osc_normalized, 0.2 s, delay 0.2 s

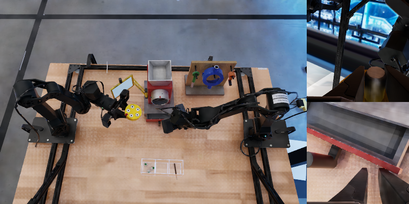R 51 -56 29, 27 51 -81, 43 -82 -38, 8. L 26 118 181, -44 -90 0, 89 -43 -17, 16. Camera -308 19 1022, 43 1 -91, 2 -100 0

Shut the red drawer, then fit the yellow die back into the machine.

[0.051, 0.005, 0.002, 0.000, 0.000, 0.000, 0.80, 0.000, 0.000, 0.000, 0.000, 0.000, 0.000, 1.00]
